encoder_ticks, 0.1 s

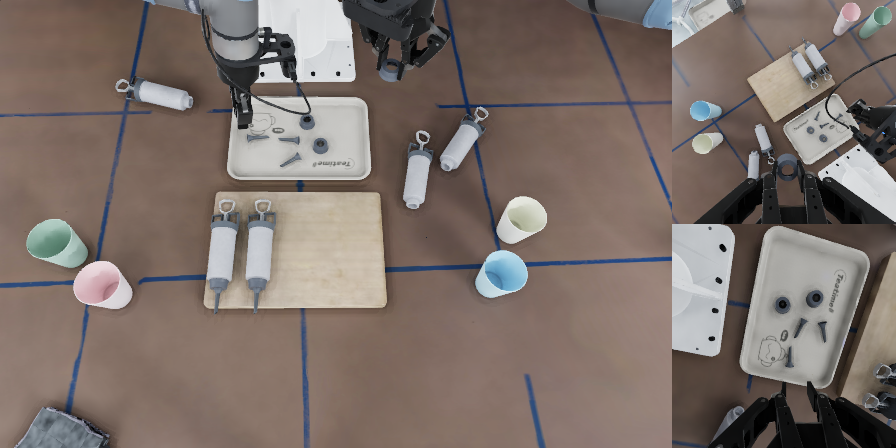R joints 17 -57 110 -105 96 -24, 292 -120 93, 6 -12 -99, 98 20 4, 36. L joints -38 -133 -123 -54 -115 -27, 380 145 314, 0 0 -100, -58 -81 0, 32. Camera 861 11 809, -41 6 -91, 6 100 4
2239,1394,3298,854,3139,1773,36,1618,529,648,1435,739,1736,32

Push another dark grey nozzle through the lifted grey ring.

2239,1402,3269,852,3148,1757,36,1618,529,648,1435,739,1736,0
